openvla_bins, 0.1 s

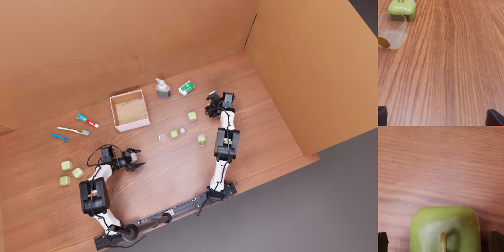R 132 -118 1493, -37 -23 90, 83 -52 21, 71. L -264 172 1390, 85 -19 49, 36 89 -29, 69. Camera 1429, 0 -30 -95

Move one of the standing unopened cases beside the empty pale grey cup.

128 128 128 128 128 128 199 128 128 128 128 128 128 195
